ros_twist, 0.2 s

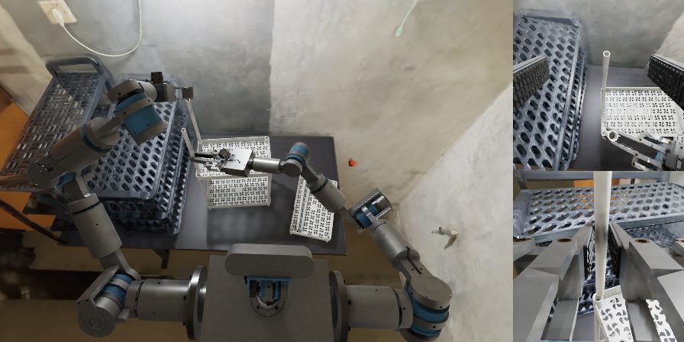R 473 254 446, 28 92 -28, 96 -29 1, 14. L 536 288 676, 70 7 -71, 10 -100 0, 92. Camera -105 6 1318, 52 3 -86, 3 -100 -2

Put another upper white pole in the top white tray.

right_twist: {linear: {x: 0.079, y: -0.361, z: 0.056}, angular: {x: -0.76, y: -0.31, z: -0.13}}
right_gripper: {position: 0.000}
left_twist: {linear: {x: 0.000, y: 0.000, z: 0.000}, angular: {x: 0.00, y: 0.00, z: 0.00}}
left_gripper: {position: 0.093}
